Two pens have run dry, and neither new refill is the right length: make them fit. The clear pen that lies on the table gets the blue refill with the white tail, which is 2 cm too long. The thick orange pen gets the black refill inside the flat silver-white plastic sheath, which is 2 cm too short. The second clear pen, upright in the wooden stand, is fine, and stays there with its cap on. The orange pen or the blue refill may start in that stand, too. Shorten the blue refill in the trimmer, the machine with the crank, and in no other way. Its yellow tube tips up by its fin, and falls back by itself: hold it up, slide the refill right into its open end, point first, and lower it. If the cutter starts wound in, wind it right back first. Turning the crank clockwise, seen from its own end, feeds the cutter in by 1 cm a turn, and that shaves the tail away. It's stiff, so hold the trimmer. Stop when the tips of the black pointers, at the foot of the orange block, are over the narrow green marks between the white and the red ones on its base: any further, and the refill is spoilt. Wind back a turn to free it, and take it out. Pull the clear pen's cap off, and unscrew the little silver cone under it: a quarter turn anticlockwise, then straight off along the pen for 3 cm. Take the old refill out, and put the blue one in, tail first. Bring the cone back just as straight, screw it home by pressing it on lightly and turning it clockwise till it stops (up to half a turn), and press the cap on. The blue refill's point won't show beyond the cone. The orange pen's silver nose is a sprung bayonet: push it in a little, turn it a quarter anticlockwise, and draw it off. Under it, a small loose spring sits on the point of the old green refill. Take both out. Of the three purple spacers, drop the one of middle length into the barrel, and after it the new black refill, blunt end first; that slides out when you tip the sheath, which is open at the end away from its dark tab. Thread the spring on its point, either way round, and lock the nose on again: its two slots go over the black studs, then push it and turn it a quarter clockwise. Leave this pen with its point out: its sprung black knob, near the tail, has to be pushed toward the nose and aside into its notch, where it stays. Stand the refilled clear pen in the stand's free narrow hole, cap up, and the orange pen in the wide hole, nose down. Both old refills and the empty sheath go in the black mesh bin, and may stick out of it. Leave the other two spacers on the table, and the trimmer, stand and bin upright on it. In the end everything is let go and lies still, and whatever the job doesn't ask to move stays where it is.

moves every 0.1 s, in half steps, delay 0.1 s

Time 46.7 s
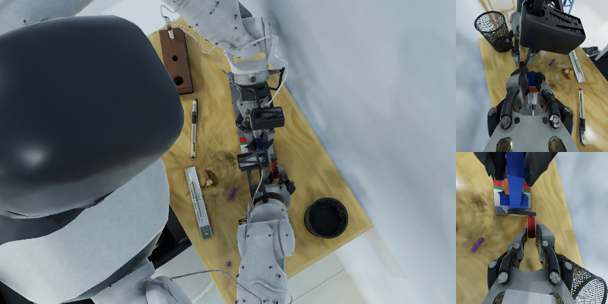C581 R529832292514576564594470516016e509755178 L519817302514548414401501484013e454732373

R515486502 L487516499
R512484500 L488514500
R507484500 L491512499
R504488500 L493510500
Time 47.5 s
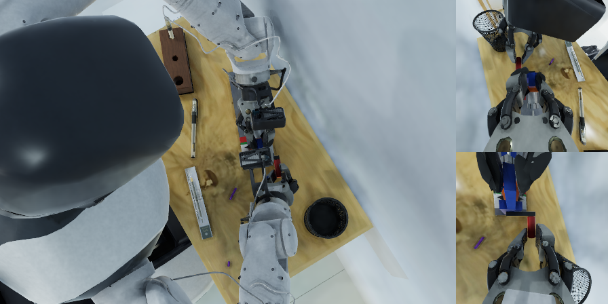C581 R530827292515575564594468515016e510753177 L519817302512549414401500486013e455731372

L497506501
L497506501
L497506501e507494497
L497506501
L497506501
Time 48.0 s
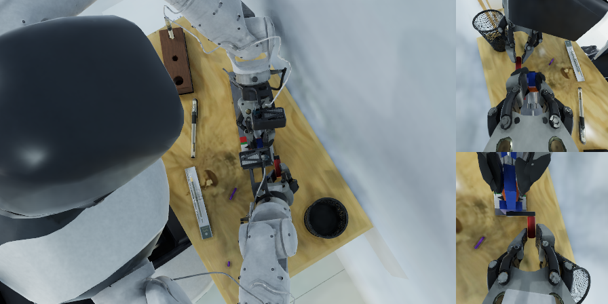C581 R530827292515575564594468515016e510753177 L519817302512549414401499486013e456731372

L497506501
L497506501
L497506501
L497506501
L497506501
L497506501
L497506501
R501500498500500500517 L497506501501500498518
R501500498500500500517 L497506501501500498518
R501502498500498500514 L496504500500500500514
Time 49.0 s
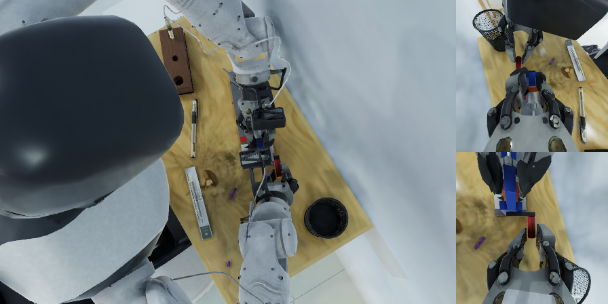C581 R530827292515575564594468515030e510753177 L519818302513550414401500485027e456730372

L497502498
R501504494
R501504494
R501504494
R497470467496498495500 L498490503523498505500
R493436439496498488500 L497480508546496510500
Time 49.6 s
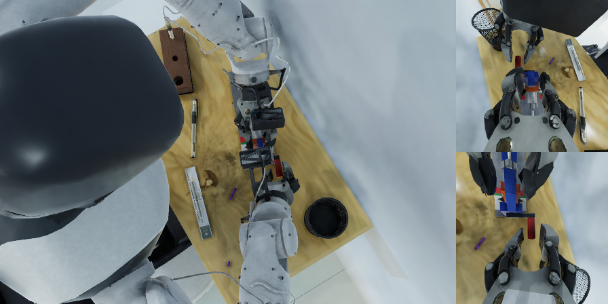C581 R529825290515575564593467516032e510750175 L518819303513557419401499484030e456727373

R495450436493492470500 L500466526551500506500
R496480439488486455500 L497474547551502506500
R474494465485486453500 L492486566551502508500
R460494492485486453500 L491490567551502508500
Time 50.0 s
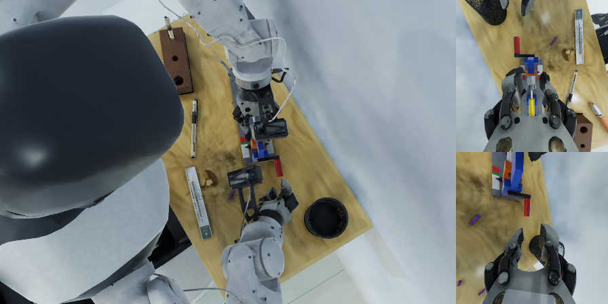C581 R530817279534572560578442526032e509744169 L517816312508584447401499483030e457714377

R437492534490486459500 L494492567552502507500e513456494
R426494558490488463500 L492490566552502507500e517466487
R429494562494490472500 L492488563551502508500
R442498551495492478500 L492490566551502508500
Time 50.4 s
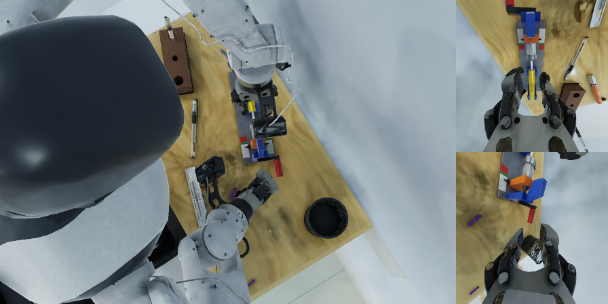C581 R518815289548564560555425536032e504755175 L514815327502599483401499483030e461705374

R465502530495496485500 L492492566551502508500
R478502520498498492500 L492494566551502508500
R493502507499498494500 L497516543535502505500e521516473
R497502501 L500538526520500503500e513538482
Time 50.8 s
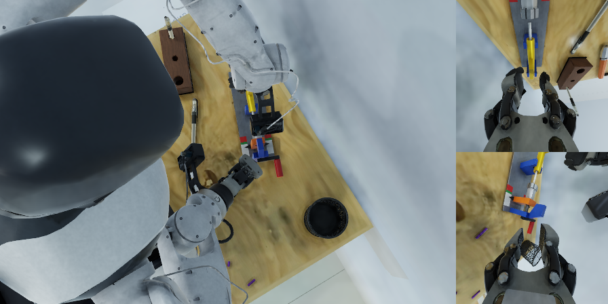C581 R513815294552561560549421538032e501762181 L513815340497598517401500484030e467703367

L497540508506498501500
L500528500
L502514501
L500504500
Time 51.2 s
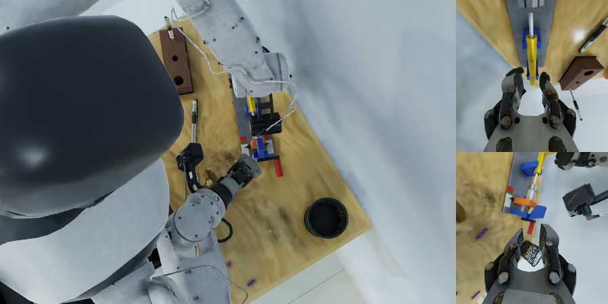C581 R513815294552561560548421538032e501762181 L512821341496598520401499484030e468707366

hold
hold
hold
R500500500498500499487 L503500499500500500470
R500500500498500499487 L503500499500500500470
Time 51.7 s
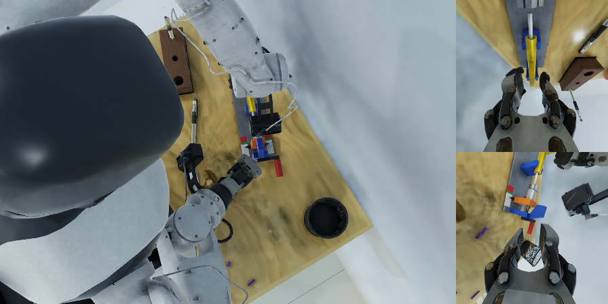C581 R513815293552561559548421539028e501762181 L512821341496598520401499483017e468707366

R499500502500500500492 L503500499500500500483
L500500500500500500491
L500500500500500500491
L500500500500500500491
L500496500487500499491
L499490502476500497491
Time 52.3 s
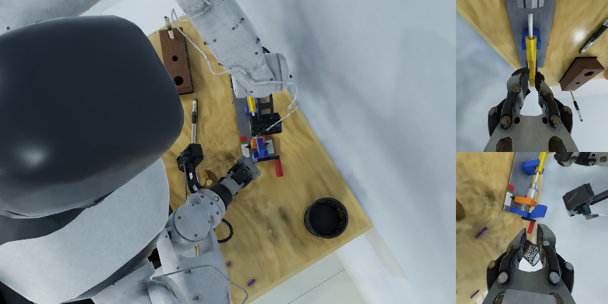C581 R513815293552561559548421539020e501762181 L513821341496598517401499484010e467707368

L499488506472498496491
L499488506473500495491
R501494548498498492500 L499490506473500495491
R501488597495496481500 L497490508473500495491
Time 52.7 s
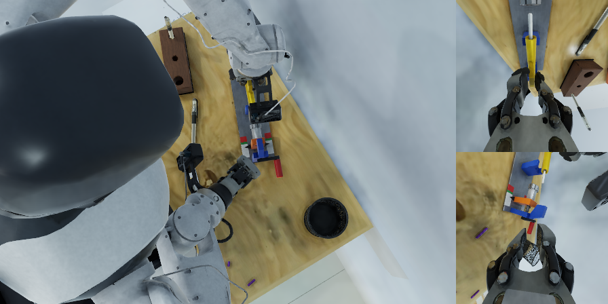C581 R513815296554561558545421541020e500765186 L512819343500600497401499484010e460706375

R499482619498494477500 L499490509474498496491
R498484617497494479500 L500492507478498498491
R508502594498498487500 L501494506485498498491
R516518573 L502496504490500496491
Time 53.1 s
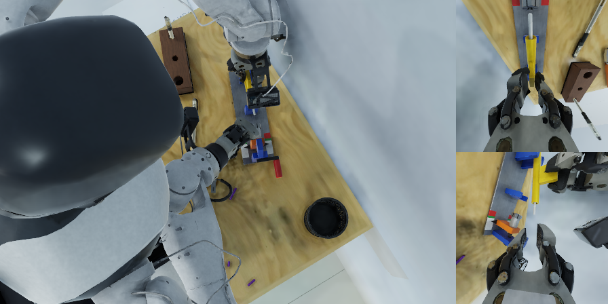C581 R513813319559554559533416544020e498773204 L512818344502598481401499484010e454706381

R516522543 L503496502
R512514526
R506508513
R502502504
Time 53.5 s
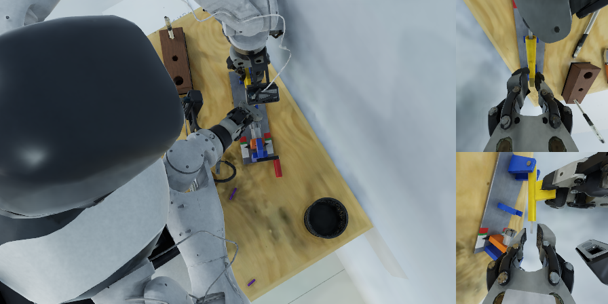C581 R515816325560554559532416544020e498775212 L512818344503598479401499484010e452707382

hold
hold
hold
R500500500500498500481
R500500500500498500481
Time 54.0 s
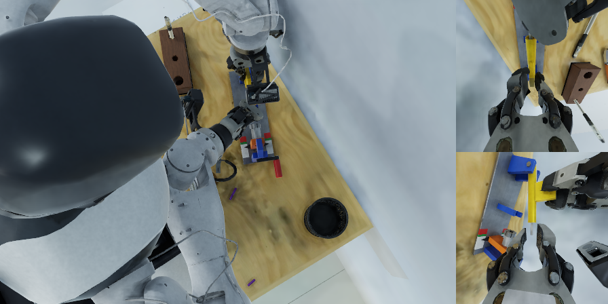C581 R515816325560554559532416544009e498775212 L512818344503598479401500484010e452707382

R500500500500500500492
hold
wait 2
R505484461
R512466423
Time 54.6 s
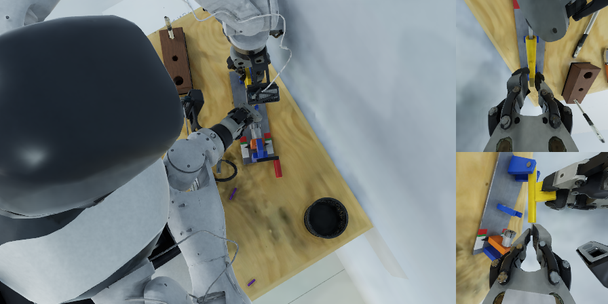C581 R516815323560554559532416544004e499774208 L512818344503598479401500484010e452707382

R517458405
R517458405
R511468425
R508476446 Le509490494
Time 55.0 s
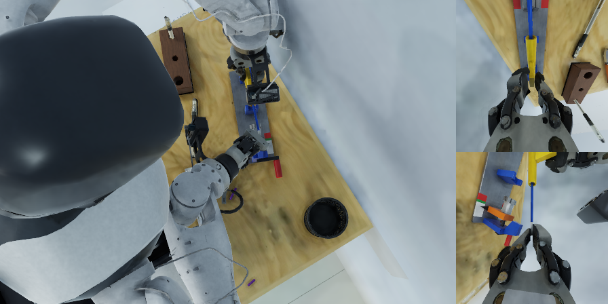C581 R519807305560554559532416544004e503767192 L512818344503598479401500484010e453706381

R515484453503504518497 Le509488494
R523490451505508538497
R535490456506512544497
R536492461508512545497
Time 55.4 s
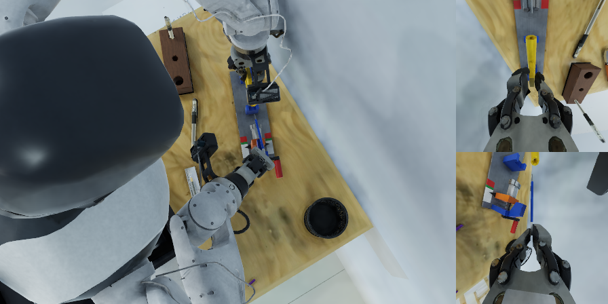C581 R522806295548566558553426541004e506759182 L512817344503598479401500484010e454705380

R537492464509512546497 L499506497512500503491
R538492462507512546497 L500508493525500506491
R537496459507512546497 L500506486527502505491
R538498458508512545497 L498508485527502505491
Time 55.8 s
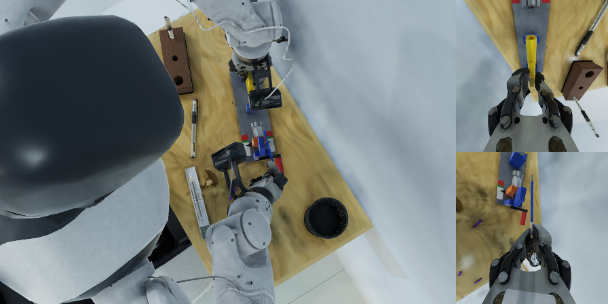C581 R527806288525577559580450531004e510747172 L513819344501600493401500483010e459704376

R532518437504512543497 L497508486526502507491
R524536423503512544497 L497510486526502507491
R508556411502510539497 L497510489523502505491
R501564407502510532497 L498512492521502504491
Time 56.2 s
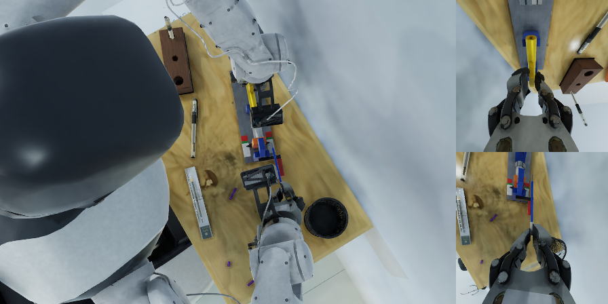C581 R530811275505578562595476522004e511733164 L513820342498599512401500483010e466705369

R486574404499506528497 L497510493514500504491
R485576406498506522497 L496508495510500504491
R481576413498506522497 L497506498
R482574418499504521497 L496504500
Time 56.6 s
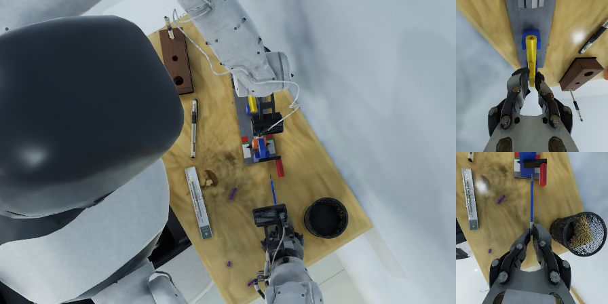C581 R527826258493577564598494518004e510727161 L513821341496598520401499483010e469706364

R489570449497502512497 L496504500
R494568475 L496504500
R495544497 L496502500
R499528497 L496502500
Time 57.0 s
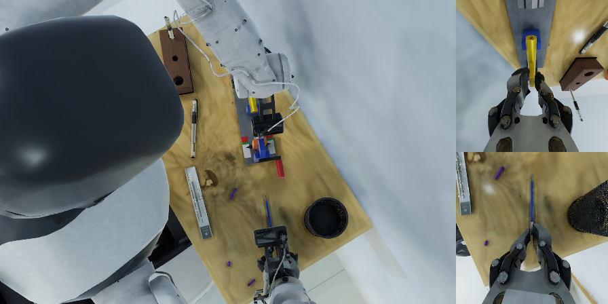C581 R526838251489577563599500517004e509731161 L513821341496598520401499483010e469706364

R500512500 L496502500
L496502500
L496502500
L496502500
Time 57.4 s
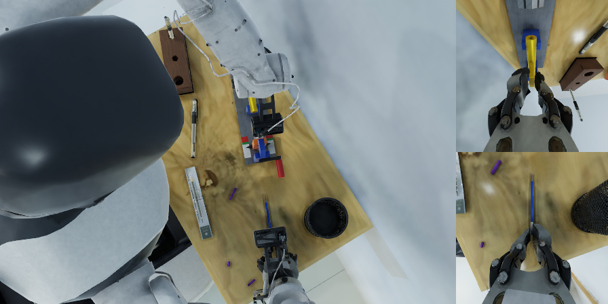C581 R526840251489577563599500517004e508733162 L513821341496598520401499483010e469706364

L496502500
L496502500
L496502500
L496502500
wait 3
R500500500500500500529 L500502500500502500519
R500500500500500500529 L500502500500502500519
R501502498500500500522 L501500498498500499515
R502502497500502500505
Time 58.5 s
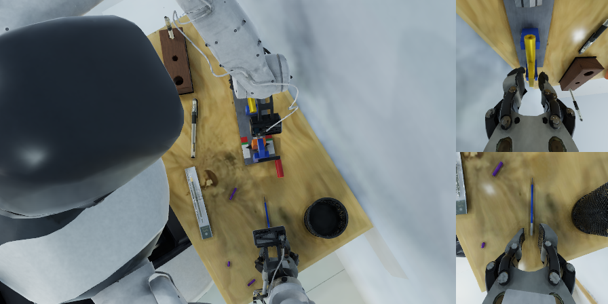C581 R525839252489576563598500518031e508733162 L512822341495598520401499484027e469706364

R502502497
R502502497 L504498500
R502502497 L504498500
R492468514496502500500 L498462503492496495500
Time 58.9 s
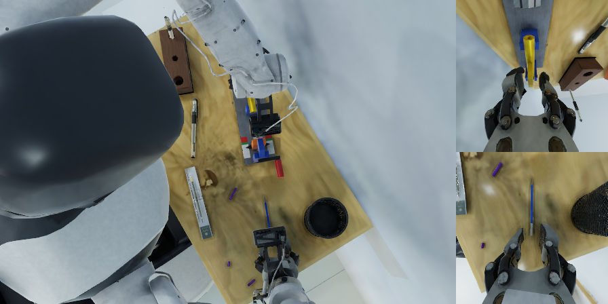C581 R526839252489576564599500517031e508732162 L512822341495598520401499484028e467704367

R481434531491502499500 L493424507481494488500
R459432573489500498500 L492426516468488480500
R449456598485502498500 L486448519456484475500
R438462615487502502500 L474460524454482476500e367502596
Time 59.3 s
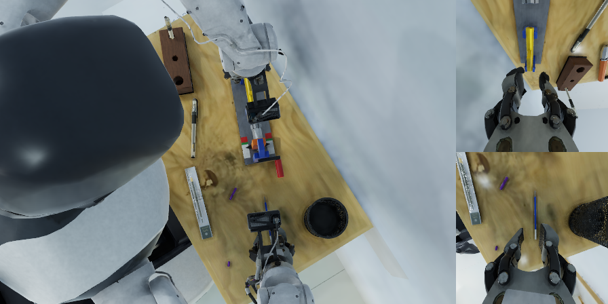C581 R519831261492585553599501513031e509735164 L509810343507600497403506476028e453698379

R441462614488502500500 L475460522452484475500e360516582
R441466614487504499500 L472462518451484477500
R438470615487502499500 L475462522453482478500
R437476616488502500500 L475462525454482476500
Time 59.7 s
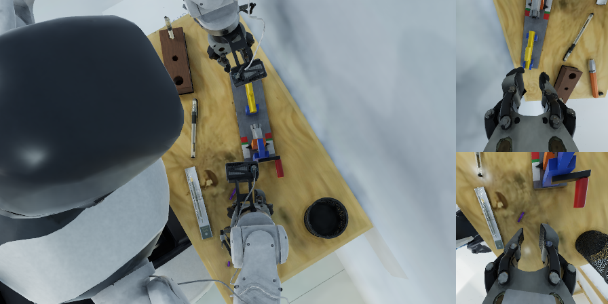C581 R508827281495592540600502510031e507755179 L504801347526590465408512462028e427700393

R441484614487502499500 L474464526454482476500
R443494611484502499500 L473464525453482478500
R443500611484504499500 L474464531454482476500e409530498
R442508608485504498500e503524650 L474466534454482476500e423528495
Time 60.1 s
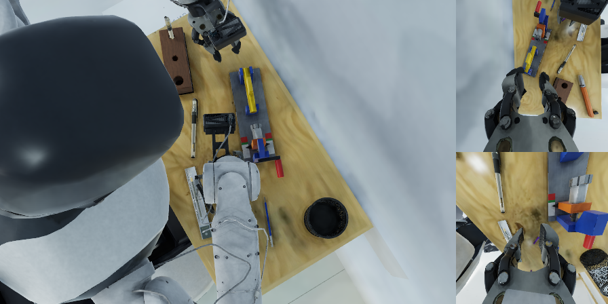C581 R496827302497596527600502506031e505770206 L499792351546566441416512448028e407704395

R442512605485502498500e506506650 L473468533453482478500
R449516600483500497500 L473470533456482480500
R451518599482502498500 L472474534458482481500
R458514582485504498500e497466626 L475482529466486483500
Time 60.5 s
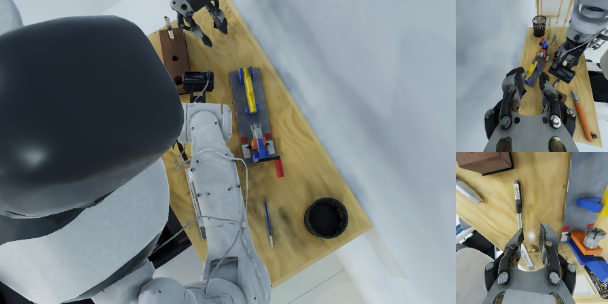C581 R484832321497599513600503502031e503771234 L494784357563533430424505435028e397708394

R472510568489502495500 L480488525472488488500
R480506547492500497500 L488490516482492491500
R485504531 L493496512489494495500
R495500516e511482523 L497498508495498497500
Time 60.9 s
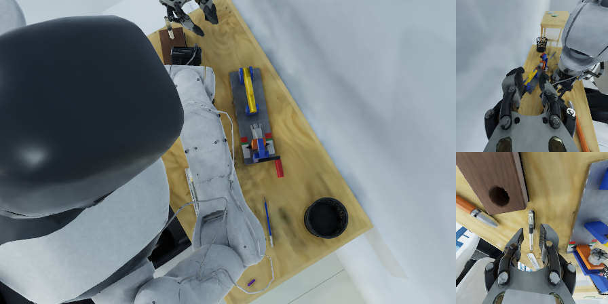C581 R479834331499600507600501501031e501766250 L491781360569518430429500430028e396710394

R499498506e517486511 L500502504
R507496504
R502496504
R502496504
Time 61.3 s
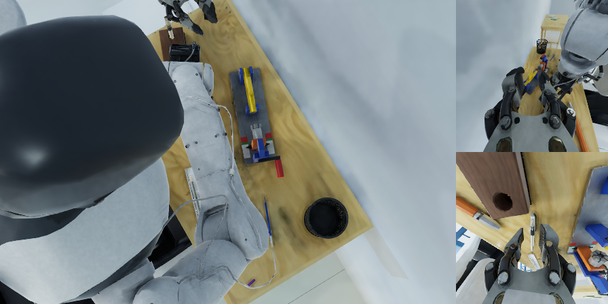C581 R479834331499600507600501501031e502765252 L490782360569517430429500430028e396710394

R501496503
R501496503
R501496503
R501496503
R501496503
R501498503
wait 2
R501522503
R501544506
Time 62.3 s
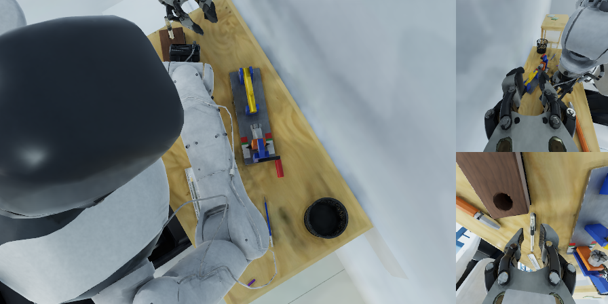C581 R479835332499600508600501501031e502765252 L490782360569517430429500430028e396711394

R498542499
R497526498e506492509
R497512498e511490509
R504502500
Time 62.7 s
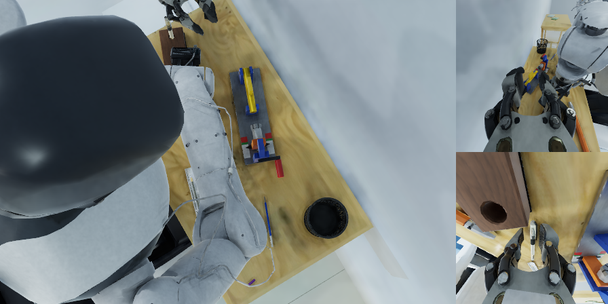C581 R479841332499600508600501501031e501765253 L490782360569517430429500430028e396711394

hold
hold
hold
hold
R500500500500502500469
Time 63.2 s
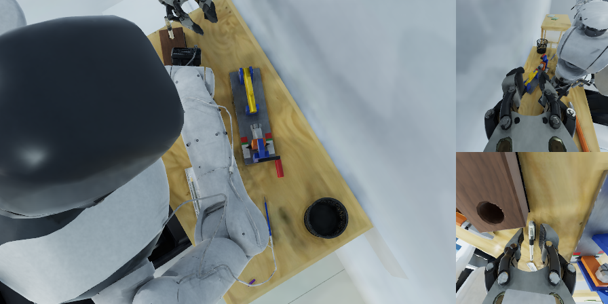C581 R479841332499600507600501501031e502764253 L490782360569517430429500430028e396711394

R500500500500502500469
R500500500500500500483
R500500500500500500487
R500500500500500500487
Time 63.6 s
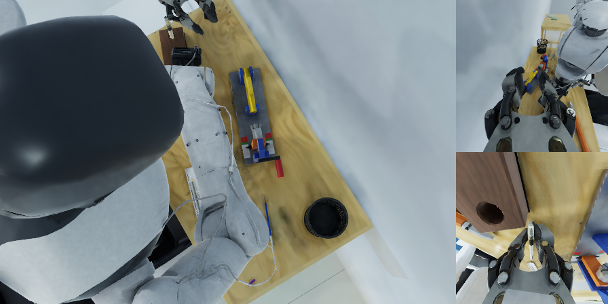C581 R479841332499600507600501500014e503764252 L490782360569517430429500430028e396711394

R500500500500500500487
R501466498503500499490
R502432497506500499490
R516426489528502496490
R529440476548504495490e575502391
R530452460553504495490e568502368
